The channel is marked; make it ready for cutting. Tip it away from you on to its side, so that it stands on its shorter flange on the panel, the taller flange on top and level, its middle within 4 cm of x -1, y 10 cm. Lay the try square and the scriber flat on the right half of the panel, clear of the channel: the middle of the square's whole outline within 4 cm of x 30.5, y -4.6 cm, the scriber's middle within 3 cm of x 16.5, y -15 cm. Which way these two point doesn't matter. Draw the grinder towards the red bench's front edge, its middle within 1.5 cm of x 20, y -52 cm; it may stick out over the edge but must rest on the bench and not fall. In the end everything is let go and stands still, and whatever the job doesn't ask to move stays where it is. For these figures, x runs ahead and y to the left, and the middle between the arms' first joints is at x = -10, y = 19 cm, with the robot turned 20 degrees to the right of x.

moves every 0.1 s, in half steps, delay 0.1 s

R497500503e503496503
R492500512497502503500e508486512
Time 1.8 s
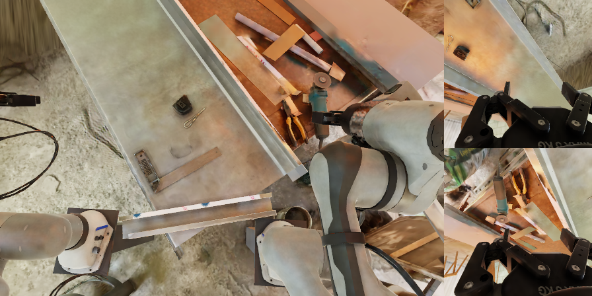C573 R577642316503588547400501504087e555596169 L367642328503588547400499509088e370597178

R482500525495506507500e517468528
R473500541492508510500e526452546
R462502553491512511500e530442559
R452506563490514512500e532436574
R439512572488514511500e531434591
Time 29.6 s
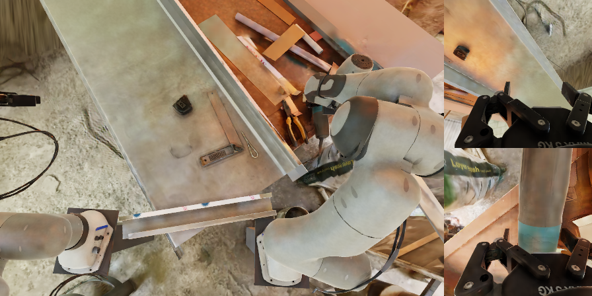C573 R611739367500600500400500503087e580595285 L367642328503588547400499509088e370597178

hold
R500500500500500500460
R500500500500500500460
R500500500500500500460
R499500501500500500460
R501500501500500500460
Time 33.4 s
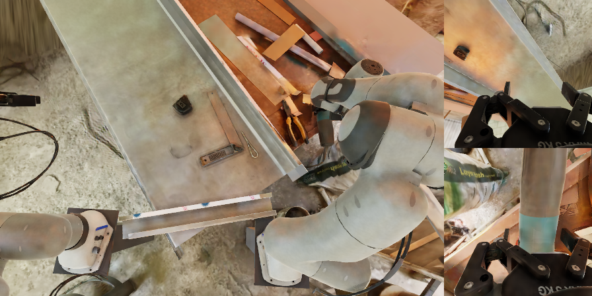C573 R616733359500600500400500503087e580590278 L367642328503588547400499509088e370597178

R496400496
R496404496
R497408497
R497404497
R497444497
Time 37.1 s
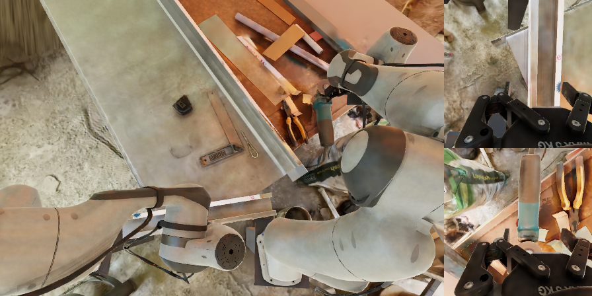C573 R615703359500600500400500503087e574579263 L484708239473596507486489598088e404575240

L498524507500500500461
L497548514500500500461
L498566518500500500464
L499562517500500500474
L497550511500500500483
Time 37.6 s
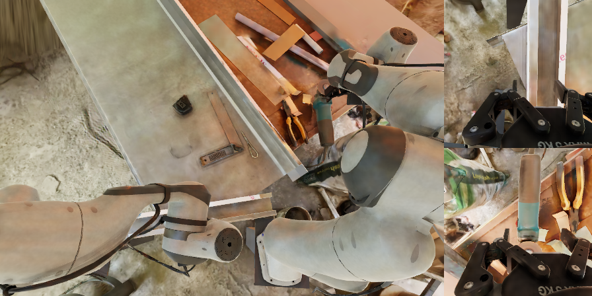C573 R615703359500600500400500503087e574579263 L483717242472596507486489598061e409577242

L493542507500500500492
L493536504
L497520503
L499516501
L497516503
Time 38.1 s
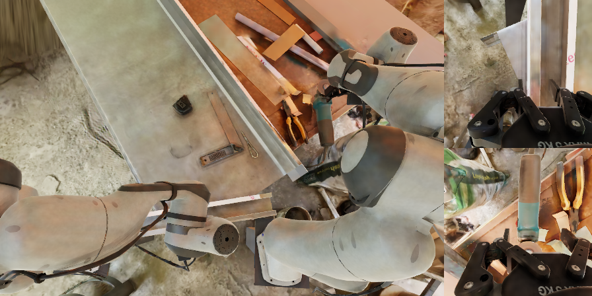C573 R615703359500600500400500503087e574579263 L481726243472596507486489598048e414580244

L496522501
L496520501
L499514501
L499514501
L499516501
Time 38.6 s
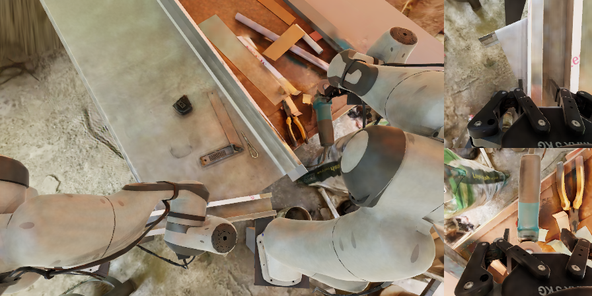C573 R615703359500600500400500503087e574579263 L480730244472596507486489598048e416581245

L497512500
L500506500
hold
hold
hold
L500500500501500499460
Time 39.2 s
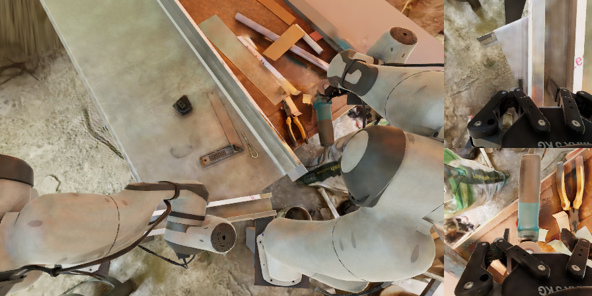C573 R615703359500600500400500503087e574579263 L480732244472596507486489598048e417582245

L500500500501500499460
L500500500500500500460
L499498501500500500464
L500498500500500500474
L500498500500500500481
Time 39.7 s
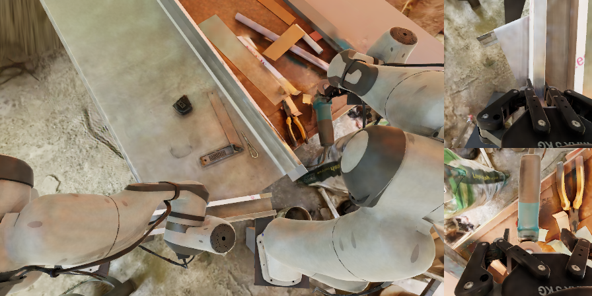C573 R615703359500600500400500503087e574579263 L480732244472596507486488598019e417582245

L500498500500500500481
L501484501493498498481
L501470501485496498490
L503460506472492496490
L503460506465490494490
L506470503462490491490
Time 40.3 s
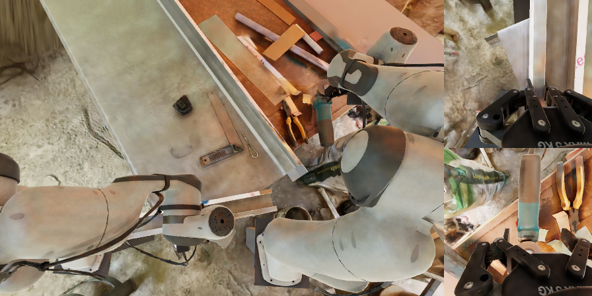C573 R615703359500600500400500503087e574579263 L481727245475596493482502598019e413580247

L506476503464490493490
L507476502464490493490
L510474505462490491490
L510474508462490488490
L508478506462490488490
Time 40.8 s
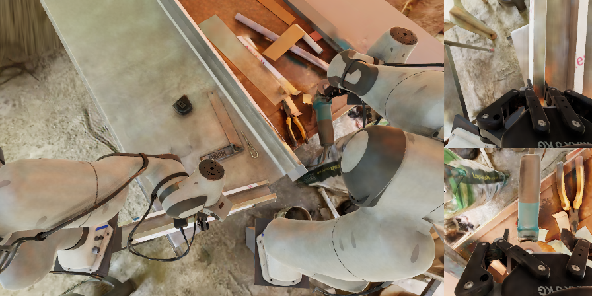C573 R615703359500600500400500503087e574579263 L482722247484590460474535590019e409579253

L510480505464490487490
L511480506464490487490
L510478508464490487490
L508478509462490486490
L508482512464490484490
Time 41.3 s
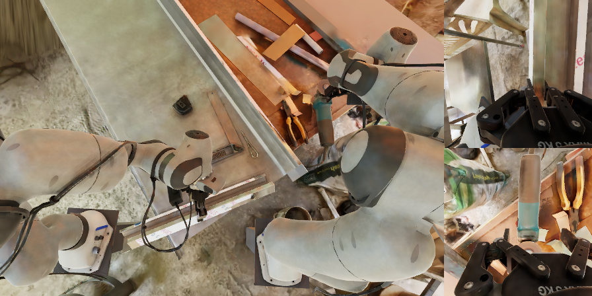C573 R615703359500600500400500503087e574579263 L483718249498574433472564572019e409581262

L508484512464490484490
L508484512465490483490
L508484512464490481490
L506486513465490483490
L506488513465490483490
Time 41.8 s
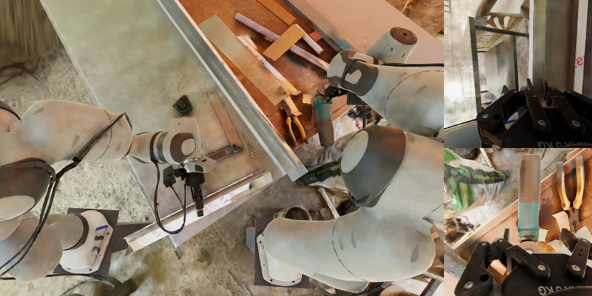C573 R615703359500600500400500503087e574579263 L483716253514550414477586546019e411587274

L508492515467490481490
L506494513470490482490
L505496509478494488490
L505494506485496492490
L506496503488496492490
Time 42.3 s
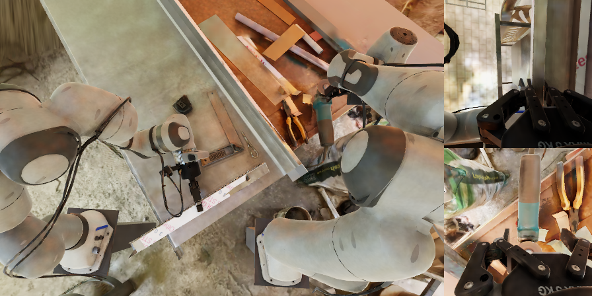C573 R615703359500600500400500503087e574579263 L483717256525526407486596523018e412597287

L506502503492496494490
L503506503494498497490
L504506502
L504506502
L504506502
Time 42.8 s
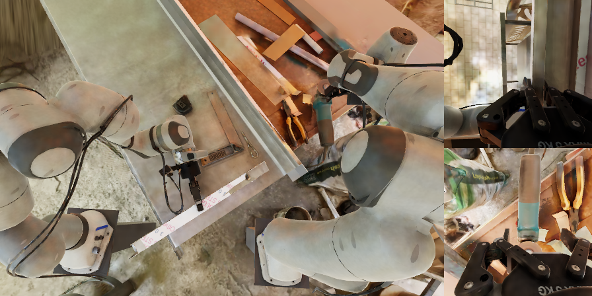C573 R615703359500600500400500503087e574579263 L484717256527520406489598518018e412600290

L503506500
L503506500
L503506500
L503506500
L503506500
L503506500500500500527
L503506500500500500527
L503506500501500499527
L503498500500500500519
L489480521500500500510
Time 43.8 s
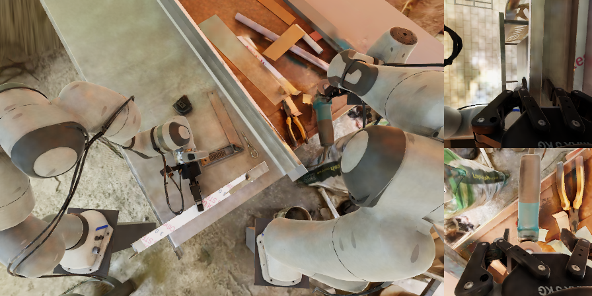C573 R615703359500600500400500503087e574579263 L484718256527521406488598518040e412600290

L475466541
L469450561507496505500
L472448564514494509500
L480444556522490515500
L486446556526488520500
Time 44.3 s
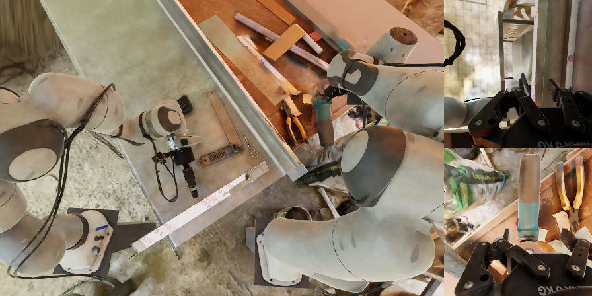C573 R615703359500600500400500503087e574579263 L479709269529529409483595525046e405592285

L485450560529486520500
L485450560529488520500
L485450560529486520500
L485450560527486521500
L490470531515492511500
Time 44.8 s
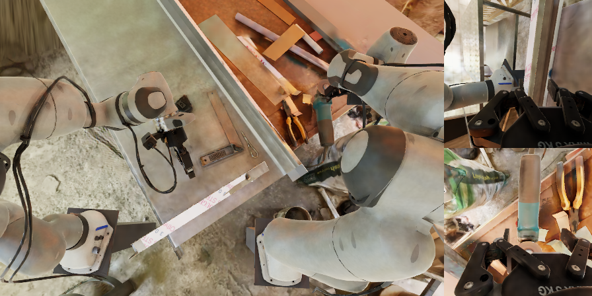C573 R615703359500600500400500503087e574579263 L476696286532557425462581545046e396579269

L496494504
L499510493
hold
L500494500
hold
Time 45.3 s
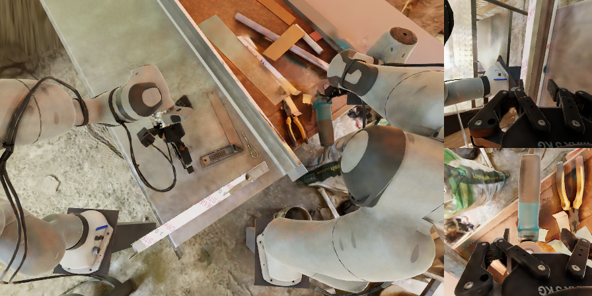C573 R615703359500600500400500503087e574579263 L475694288532562428459577548046e394576265

hold
hold
hold
hold
hold
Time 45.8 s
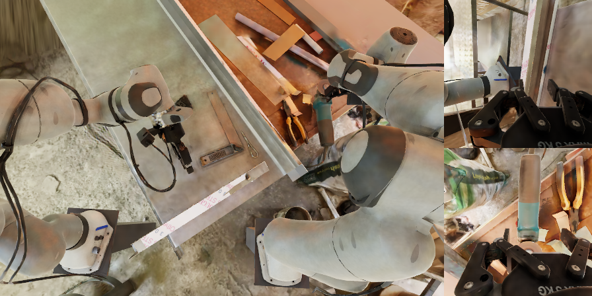C573 R615703359500600500400500503087e574579263 L475694288532561428458578548046e394576265

hold
hold
hold
hold
hold
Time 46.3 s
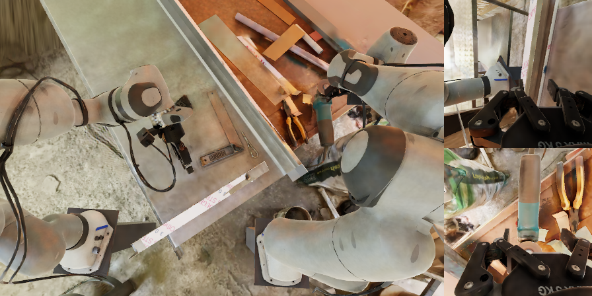C573 R615703359500600500400500503087e574579263 L475694288532561428459578547046e394576265

hold
hold
hold
hold
hold
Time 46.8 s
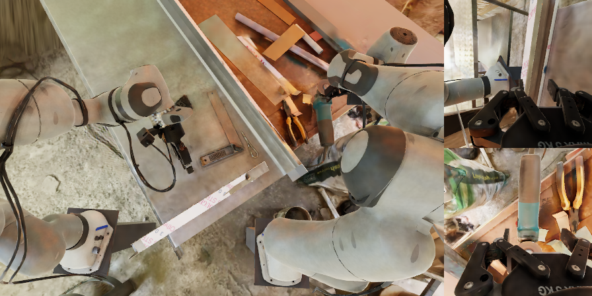C573 R615703359500600500400500503087e574579263 L475694288532561428459578547046e394576265

done
